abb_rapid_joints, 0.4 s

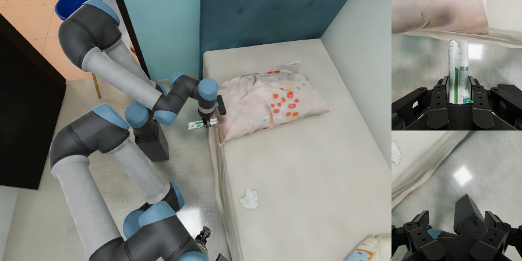R joints -238 -134 122 -78 -89 -17, 218 -336 764, 2 1 -100, -66 -75 -2, 85. L joints -214 -110 132 -112 -90 -38, 336 185 631, 0 0 -100, 7 -100 0, 29. Camera 235 -224 1492, 5 39 -92, 99 -13 0
T_ROB_R: MoveAbsJ [-237.8,-134.2,122.4,-78.5,-88.9,-16.6], vmax, fine, tool0;
T_ROB_R: g_MoveTo 84.9;
T_ROB_L: MoveAbsJ [-213.9,-110.5,132.5,-111.8,-90.1,-38.2], vmax, fine, tool0;
T_ROB_L: g_MoveTo 28.6;

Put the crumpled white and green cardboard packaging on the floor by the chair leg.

T_ROB_L: MoveAbsJ [-188.3,-119.9,141.4,-111.4,-90.0,-25.2], vmax, fine, tool0;
T_ROB_L: g_MoveTo 0.5;
